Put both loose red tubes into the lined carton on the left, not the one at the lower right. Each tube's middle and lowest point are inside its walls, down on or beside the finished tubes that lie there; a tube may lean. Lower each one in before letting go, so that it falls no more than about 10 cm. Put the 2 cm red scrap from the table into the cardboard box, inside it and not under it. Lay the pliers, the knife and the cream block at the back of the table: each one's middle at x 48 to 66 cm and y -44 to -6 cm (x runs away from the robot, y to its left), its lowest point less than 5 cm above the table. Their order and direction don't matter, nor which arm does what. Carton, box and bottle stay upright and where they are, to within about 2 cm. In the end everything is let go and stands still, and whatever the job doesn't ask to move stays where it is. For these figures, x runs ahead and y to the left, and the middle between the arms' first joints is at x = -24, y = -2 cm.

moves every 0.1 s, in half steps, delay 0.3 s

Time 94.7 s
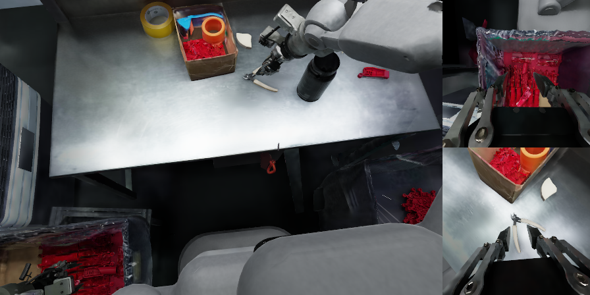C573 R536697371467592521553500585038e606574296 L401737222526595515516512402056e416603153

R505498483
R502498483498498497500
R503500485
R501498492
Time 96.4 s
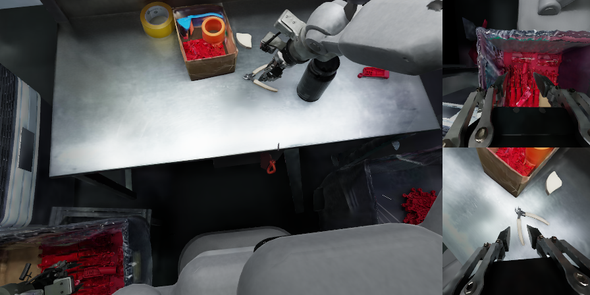C573 R537697366469593519551500586038e601568293 L401737222526595515516512402056e416603153

R501554504
R497546500
R495534504
R497528502
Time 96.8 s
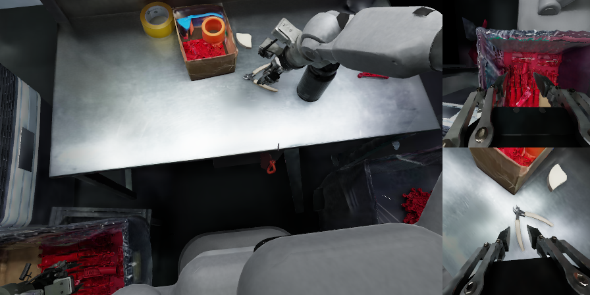C573 R537705367469593520553499585038e600573297 L401737222526595515516512402056e416603153

R497516502500500500462
R498506501500500500462
R498500501500500500473
R498500501500500500486
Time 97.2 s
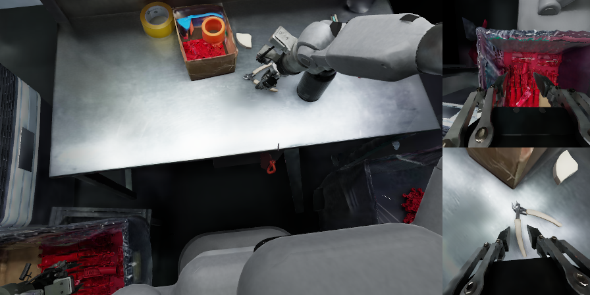C573 R537711367469593520553499585038e598576300 L401737222526595515516512402056e416603153

R500500503500500500486e508508501
R500500503500500500486e508508501
R498476504
R498452501
